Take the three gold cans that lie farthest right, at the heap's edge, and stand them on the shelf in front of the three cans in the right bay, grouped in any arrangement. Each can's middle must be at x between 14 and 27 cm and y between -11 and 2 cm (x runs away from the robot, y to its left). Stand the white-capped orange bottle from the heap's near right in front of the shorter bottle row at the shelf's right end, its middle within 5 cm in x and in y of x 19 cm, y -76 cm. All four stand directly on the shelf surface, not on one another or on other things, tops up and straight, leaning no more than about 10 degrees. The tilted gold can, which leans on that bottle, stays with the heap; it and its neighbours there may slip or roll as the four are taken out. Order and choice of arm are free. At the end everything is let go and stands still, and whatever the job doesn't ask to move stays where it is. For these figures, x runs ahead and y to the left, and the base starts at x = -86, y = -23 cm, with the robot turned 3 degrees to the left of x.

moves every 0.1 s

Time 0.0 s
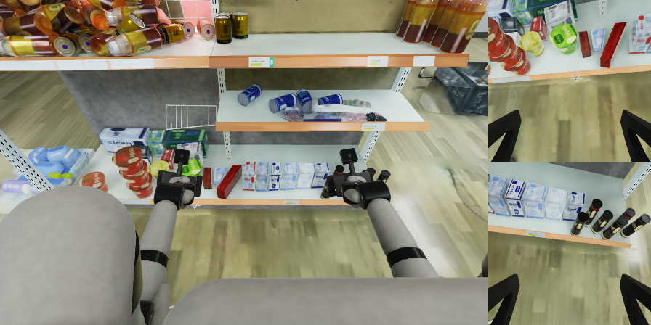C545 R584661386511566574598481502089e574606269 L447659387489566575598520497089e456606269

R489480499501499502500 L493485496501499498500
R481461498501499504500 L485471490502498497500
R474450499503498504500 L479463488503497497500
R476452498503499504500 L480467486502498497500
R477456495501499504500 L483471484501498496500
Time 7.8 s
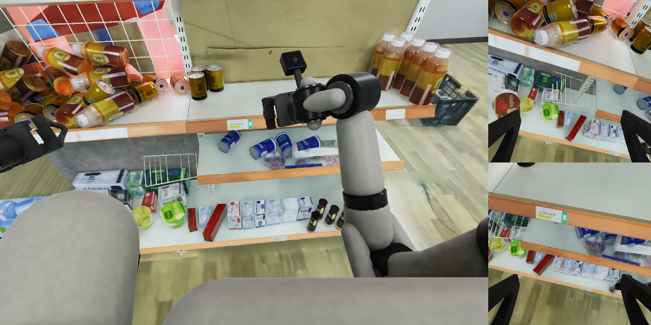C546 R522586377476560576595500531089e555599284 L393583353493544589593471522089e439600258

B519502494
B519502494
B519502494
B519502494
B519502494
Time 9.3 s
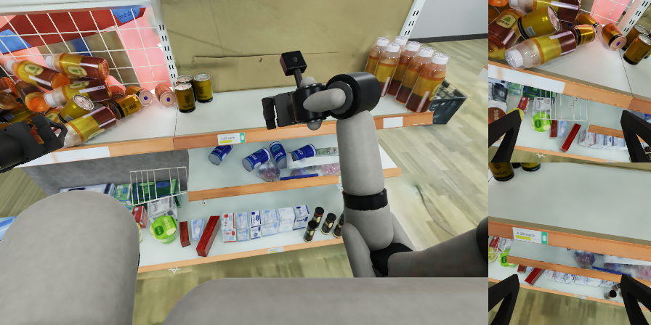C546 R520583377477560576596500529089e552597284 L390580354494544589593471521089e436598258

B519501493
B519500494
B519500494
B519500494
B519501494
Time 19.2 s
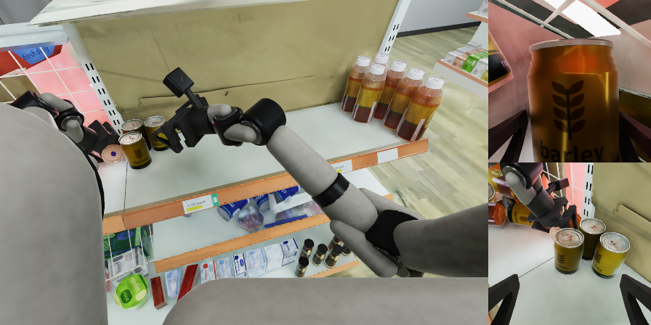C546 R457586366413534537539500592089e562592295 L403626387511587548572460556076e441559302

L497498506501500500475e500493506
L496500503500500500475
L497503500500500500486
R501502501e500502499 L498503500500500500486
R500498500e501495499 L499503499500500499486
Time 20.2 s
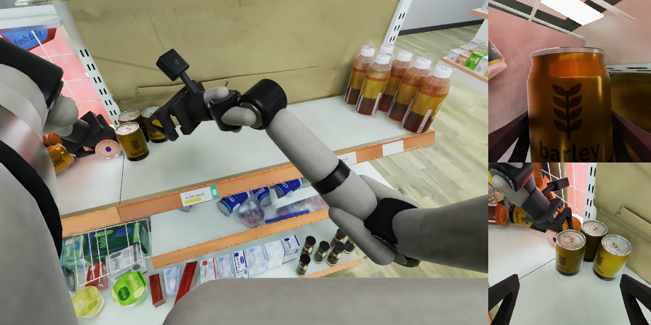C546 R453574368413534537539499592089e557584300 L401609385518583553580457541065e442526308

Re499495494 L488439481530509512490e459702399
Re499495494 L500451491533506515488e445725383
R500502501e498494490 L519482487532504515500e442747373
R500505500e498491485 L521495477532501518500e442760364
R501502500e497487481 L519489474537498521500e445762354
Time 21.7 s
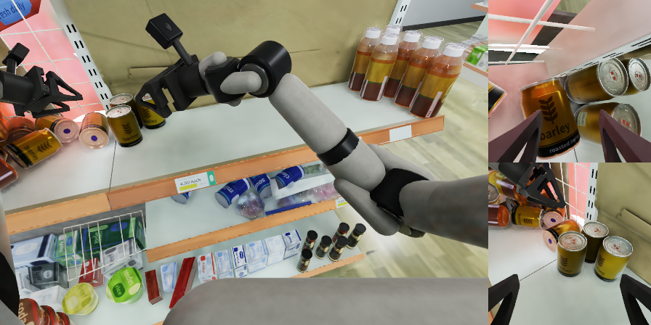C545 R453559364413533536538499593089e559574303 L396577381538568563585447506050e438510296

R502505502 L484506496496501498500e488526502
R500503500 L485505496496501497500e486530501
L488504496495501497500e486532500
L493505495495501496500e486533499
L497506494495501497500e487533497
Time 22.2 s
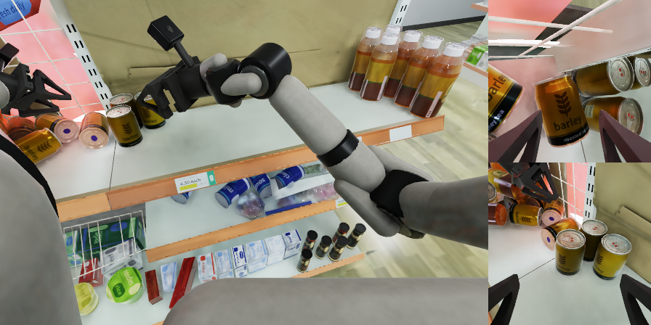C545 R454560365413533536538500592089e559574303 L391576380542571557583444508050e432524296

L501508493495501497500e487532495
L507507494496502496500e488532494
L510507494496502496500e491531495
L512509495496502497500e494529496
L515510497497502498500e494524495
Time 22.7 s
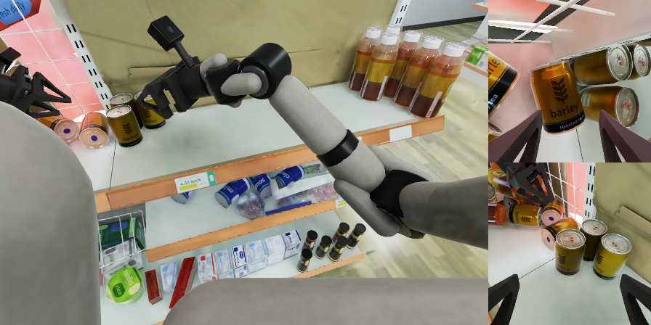C545 R454560365413534536539500592089e559574303 L394577377547572552580441509050e427536294

L515510498498502498500e495518494
L508508496498501498500e496511496
L504505497e499504499
L503503499
L503503500
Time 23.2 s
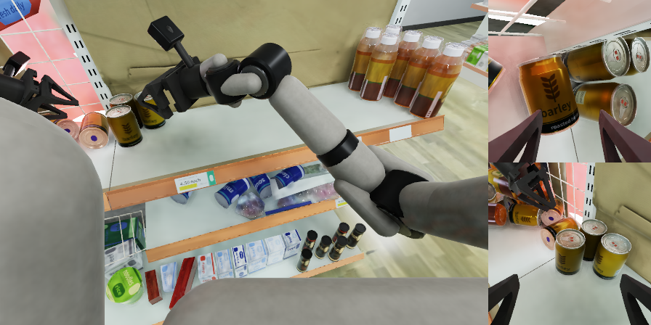C545 R454560365413534536539500592089e559574303 L397578376548572550579440509050e425540292

L503503500
L504503500
L503503500
L501502500
L500502500
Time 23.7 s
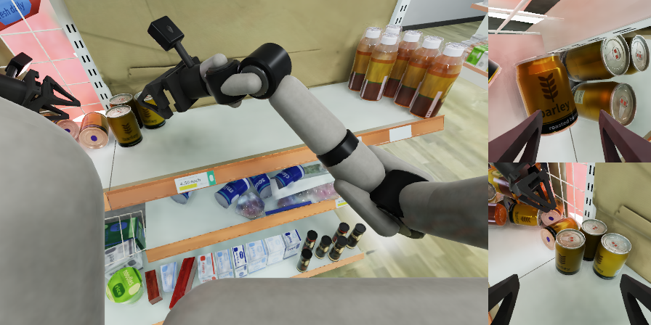C545 R454560365413534536539500592089e559574303 L397579376549572550579440509050e425541292

hold
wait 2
L501504497499498502509
L501507494498496504509
L499510492498495505513
L497511490498494505509
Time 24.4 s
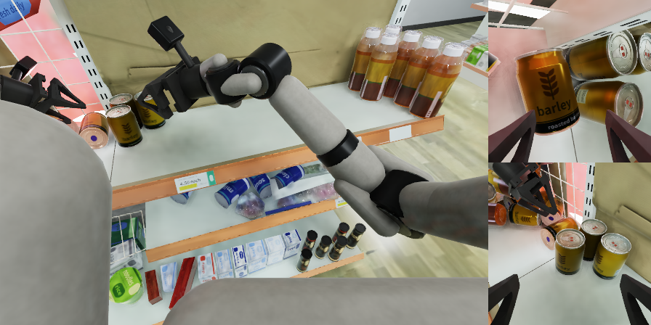C545 R454560365413534536539500592089e559574303 L399581376545574550581442513062e422544289

L495507488497494506513
L495505489497495506510
L496506492498496504506
L498508493498497503510
L500508493498497504509
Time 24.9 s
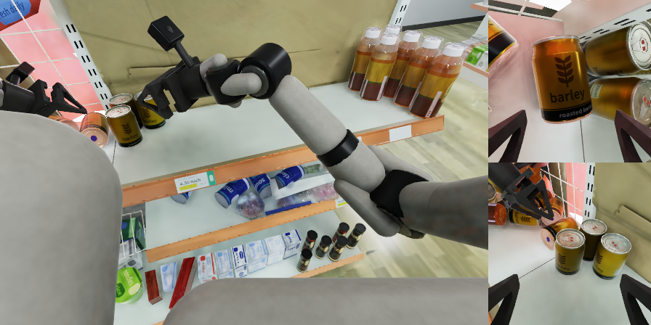C545 R454560365413534536539500592089e559574303 L398584372534579551584450522080e418548282

L499506494499497504505
L499505496
L502505498
L502502499
hold
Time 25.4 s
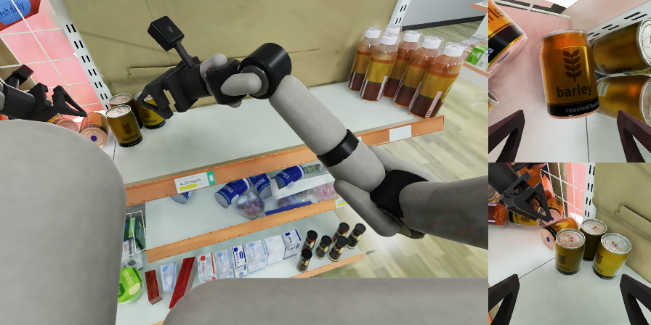C545 R454560365413534536539500592089e559574303 L397585370530581551585453524082e418551281

hold
hold
L504511506499499502500
L508521512498498504500
L512527516499498504500
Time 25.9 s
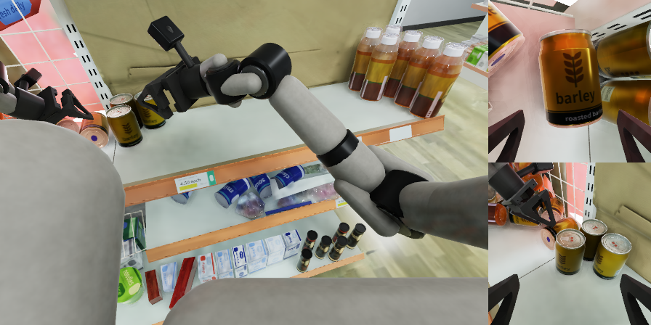C545 R454560365413534536539500592089e559574303 L399589372527582550586456526082e420554283

L511526516500497504500
L508524514500498503500e504507503
L507521513e499497501
L501515507
L497508506
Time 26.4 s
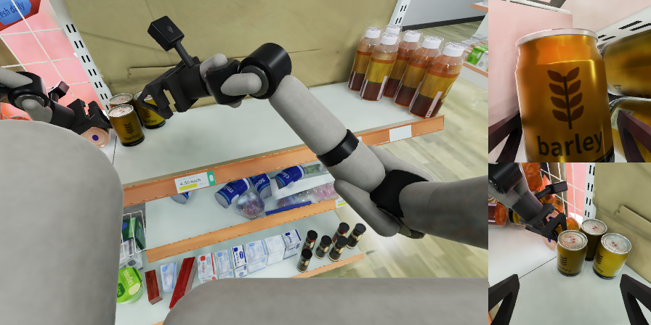C545 R454560365413534536539500592089e559574303 L404599378524583549587458527082e422557285

L497504505500499501469
L498504501500499500469
L498501501501499500482
L498501501500499500484
L498501501500499501484
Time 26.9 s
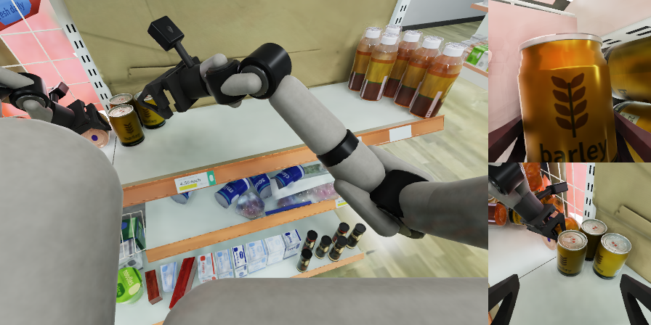C545 R454560365413534536539500592089e559574303 L403600379523584550587459528067e422557284

L499500502501500500484
L499490497507503502490e489508481
L499476492514506504490
L495470487517507507490
L493471486516506507490
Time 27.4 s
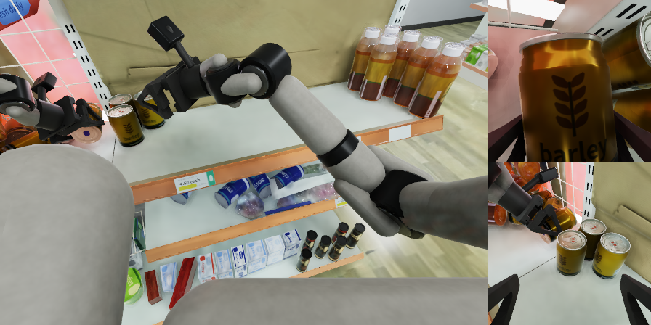C545 R454560365413534536539500592089e559574303 L402591376523574563591460514067e417562273

L500476488516507505490
L503479490516508505490e490508464
L506484491516508506490e494511467
L509487491515508506490
L510489492516508506490
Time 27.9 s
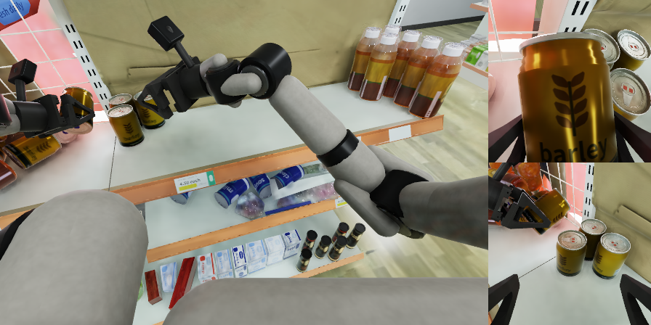C545 R454560365413534536539500592089e559574303 L405580371527555579594467491067e414569257

L508489493516508506490
L508488493516508506490
L509486493517507506490
R488495496494501503500 L509487493517507505490
R475489493488502506500 L509487493517508505490
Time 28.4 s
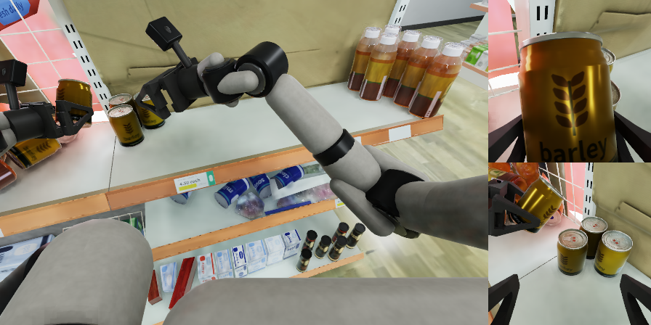C545 R451560364413535536540505592089e556574303 L409573367533533588594482471067e417576245

R466481489486502509500 L508486492517507505490
R467481489486502509500 L509484492517507505490
R480489493491501506500 L506490495510505503490
R483490495493501506500 L504491496509504503490
R483493496491502505500 L505486496512504505490
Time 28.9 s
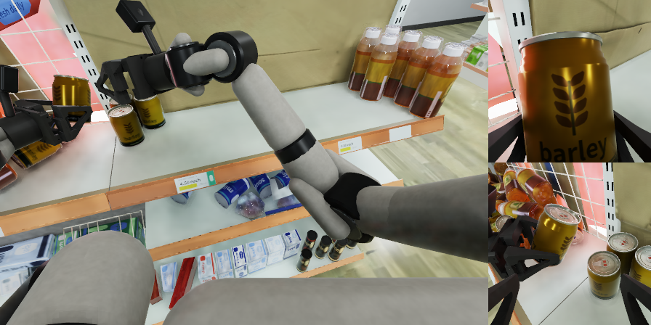C545 R440553360411531533541524588089e541575302 L412569365540517590592494460067e420581240

R481492494490502505500 L505487495512504504490
R488491496495501504500 L504493497507503502490
R491494498496500503500 L503494498505503502490
R491498498495501503500e483502493 L503493498506503503490
R491497498495501503500e482502492 L502493498506502502490e506508502
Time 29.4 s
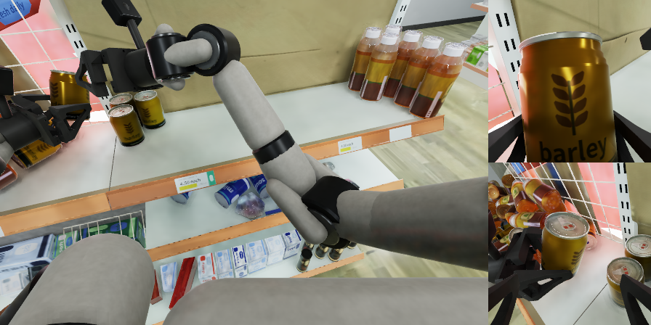C545 R433550358410529531541537584089e531574299 L414565363545507589589504455067e422583238

R492495498496501503500 L501495498505502501490e506508502
R493497498496501502500 L502494499505502501490
R494498498497501502500 L502491500506502502490
R494499498497500502500 L501493499505501502490
R493498498496500502500 L501494499505501502490
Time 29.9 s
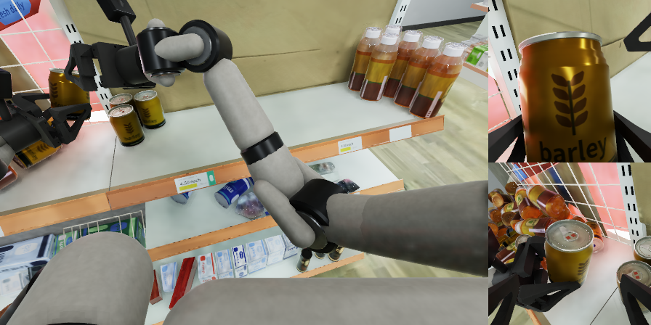C545 R430549358409529531541542581089e526573298 L415564362547502588588509453067e424585238

R495498498 L500495499503501501490
R498498499 L500498500
L500498500
L500498500
L499498500
L499498500
L500498501
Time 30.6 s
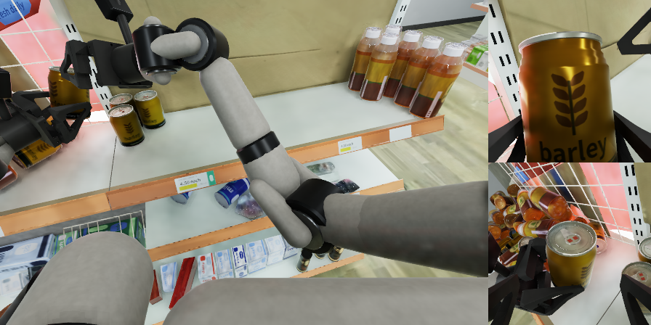C545 R429548358409528530540544580089e525573297 L415563362548500588587510452067e424586238

hold
hold
hold
hold
Le509511506
Le518521514
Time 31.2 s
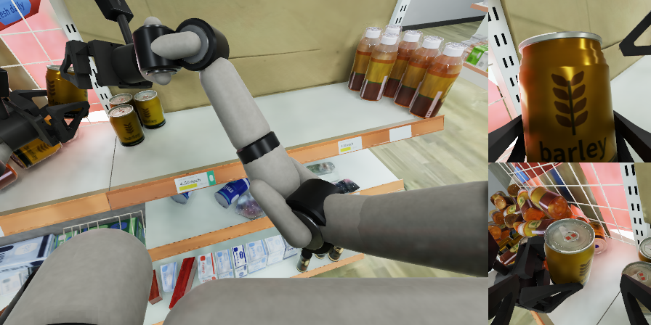C545 R429548358409528530540544580089e525573297 L414562362547501588587511453067e426588240

Le523524518
L503499500e525523521
L503499500e528523525
Le531523528
Le533521531
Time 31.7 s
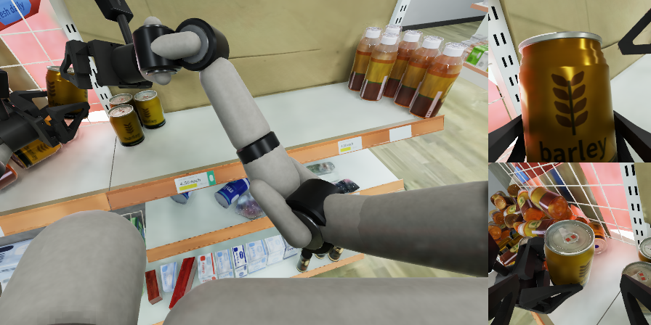C545 R429548358409528530540544580089e525573297 L415562362548500588587511452067e434595247

Le535519534
Le532515532
L501501502
L501503501
L501504501
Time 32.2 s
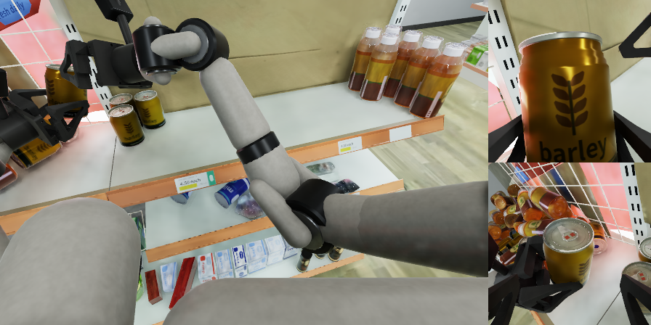C545 R429548358409528530540544580089e525573297 L415562362548499588587511452067e443600255

L501503500
hold
hold
L500502500
hold
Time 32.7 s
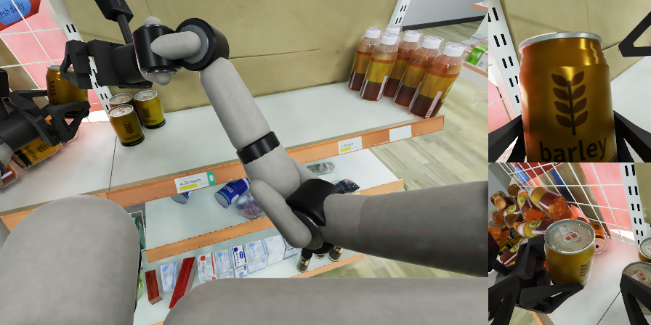C545 R429548358409528530540544580089e525573297 L415562362548500588587510452067e445600257

hold
hold
R489505503
R477510505501500499500
R473512506
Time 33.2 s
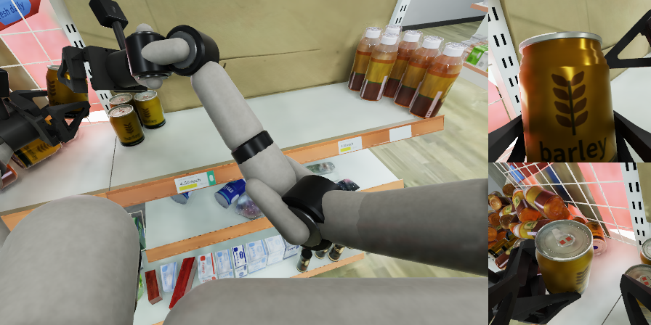C545 R425551360409529531542545579089e524571298 L415562362548500588587510452067e445600257

R475505503
R478503505
R478504505e497480508
R482504504e499480509
R487503504
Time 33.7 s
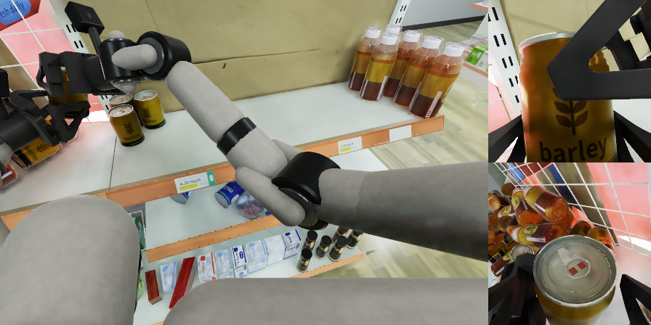C545 R413554362409529530541543580089e521562301 L415562362548500588587510452067e445600257

R493503504500500499462
R497501501500499500462
R500498501501499500476
R500499500501499500487
R500499500501500500487
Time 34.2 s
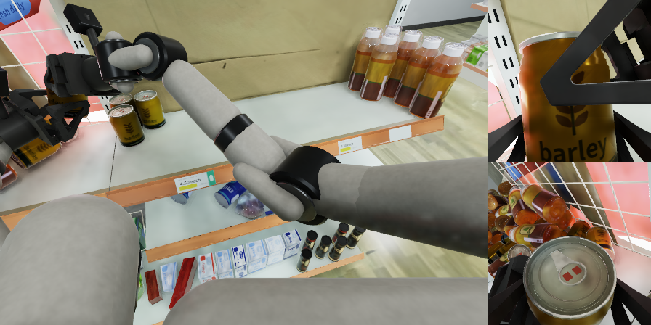C545 R412554362409530530541544580065e521561301 L415562362548500588587511452067e445600257

R500500500501500500487 L500503500
L500502500500500500514
L500502500500500500513
L500503500500500500511
R498498499 L500503500
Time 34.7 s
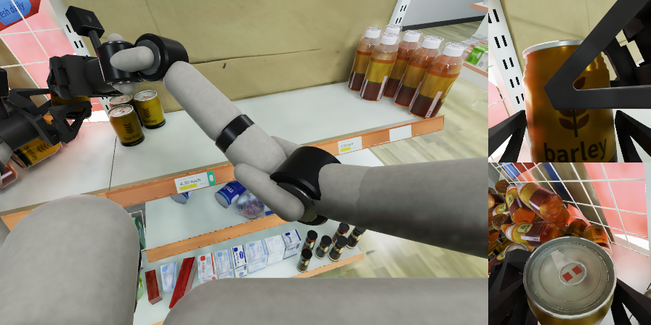C545 R412555363410531531542543580065e521561301 L415562362548500588587511452078e445600257

R498497499 L500503500
R498497498 L500502500
R499497499 L493502487
L485502474
L481503467
Re506495506 L490504479
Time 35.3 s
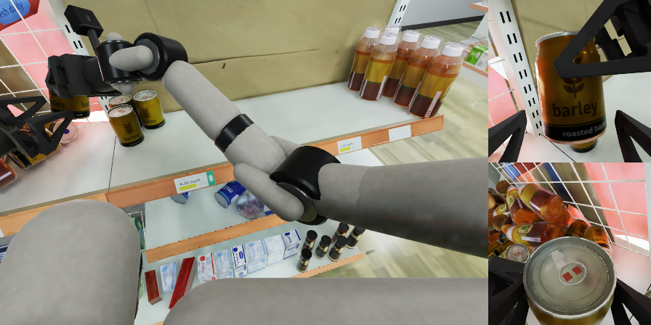C545 R412554362409529530541544580065e522561302 L409561353547500588588511453078e445601253

R514503504504500498490e518501509 L491505488496499502500
R530512510509500493490 L489507491492498505500
R539518514510501491490 L485508490490497507500
R526516510505501494490 L491507494494498505500
R523512507506500495490 L494507501493498505500
